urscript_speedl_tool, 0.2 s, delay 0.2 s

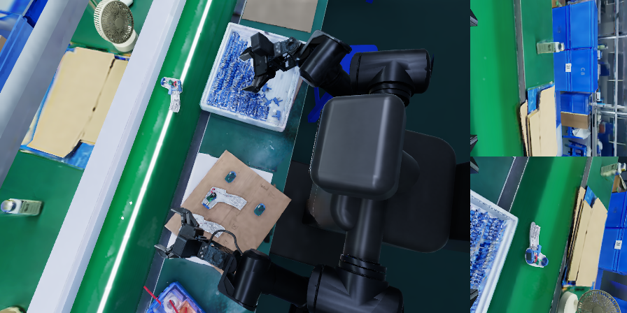R 14 804 462, -80 61 -3, -7 -5 100, 107. L -214 808 -26, -87 33 37, 38 -2 92, 103. Camera 1005, 0 97 22, 100 0 0

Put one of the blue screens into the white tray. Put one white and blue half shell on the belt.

speedl(in_tool([-0.019, -0.128, 0.041, 0.25, -0.14, -0.25]), a=5) # right
rq_move(0) # right
speedl(in_tool([-0.066, 0.022, -0.041, -0.02, -0.30, -0.04]), a=5) # left
rq_move(33) # left
